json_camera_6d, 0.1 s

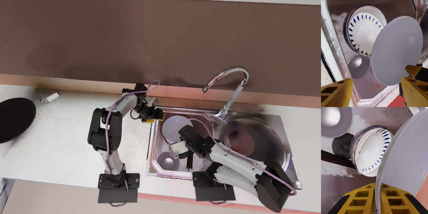R 127 175 929, -19 3 98, -40 -92 -5, 4. L -18 69 949, 62 49 61, 77 -22 -60, 61. Camera 1145, -1 -54 -84
{"right": {"position": [0.127, 0.175, 0.929], "rotation": [-0.897, 0.402, -0.187, -0.399, -0.915, -0.051], "gripper": 0.004}, "left": {"position": [-0.018, 0.069, 0.949], "rotation": [0.166, -0.842, 0.513, 0.769, -0.215, -0.602], "gripper": 0.061}}

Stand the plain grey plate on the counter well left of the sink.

{"right": {"position": [0.113, 0.155, 0.921], "rotation": [-0.899, 0.379, -0.222, -0.354, -0.924, -0.144], "gripper": 0.000}, "left": {"position": [-0.007, 0.078, 0.956], "rotation": [0.159, -0.826, 0.541, 0.756, -0.251, -0.605], "gripper": 0.060}}
